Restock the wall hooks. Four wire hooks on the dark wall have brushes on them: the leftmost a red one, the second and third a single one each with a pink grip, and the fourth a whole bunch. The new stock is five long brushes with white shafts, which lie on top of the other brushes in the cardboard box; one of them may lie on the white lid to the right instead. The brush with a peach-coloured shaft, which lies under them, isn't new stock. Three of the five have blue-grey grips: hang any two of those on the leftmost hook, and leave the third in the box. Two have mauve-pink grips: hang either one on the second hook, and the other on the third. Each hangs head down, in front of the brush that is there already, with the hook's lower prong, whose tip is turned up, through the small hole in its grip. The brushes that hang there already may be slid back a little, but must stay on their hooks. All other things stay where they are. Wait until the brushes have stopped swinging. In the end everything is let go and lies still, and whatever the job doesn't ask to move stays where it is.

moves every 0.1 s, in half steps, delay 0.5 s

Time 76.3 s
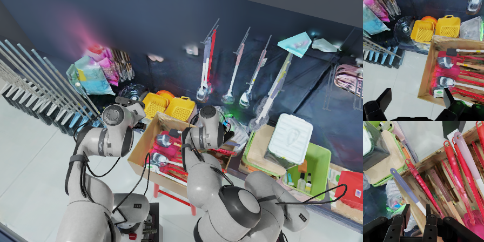C560 R551777385522597509419523446030e532665269 L442729384492591542595519477088e439653238

R603484463495510495500 L554562513501522514500
R610482461495512495500 L560568512499526516500
R597486464493510495500 L553560508500522512500
R599488463493510497500 L554562505500522510493
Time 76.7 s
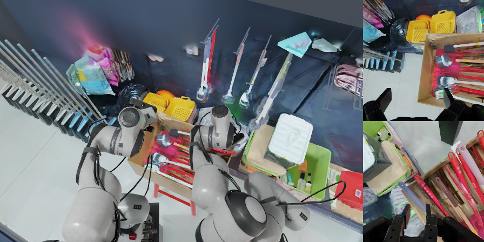C560 R561774382521598507414522453030e534665267 L449736386489590542591526467088e439649244

R603488463494510499500 L556562503500524510493
R615488462492512500500e484506522 L560568502500526512495
R601490467492510500500e481508526 L551558500500522510500
R606492468490512500500 L549560498500522510495
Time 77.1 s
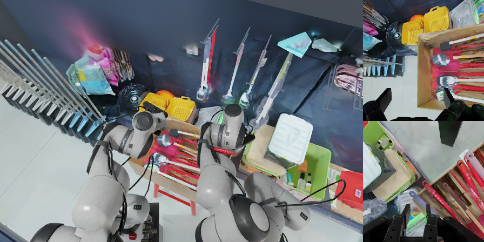C560 R573770380520598506411521460030e534665265 L457744388487590542584532457088e441645251

R608492468490512500500 L548560496498524511495
R615490464490514502500 L553562497498526511495
R599494465490510502500 L544552497499522506500
R599498465491510504500 L548552496499524504495
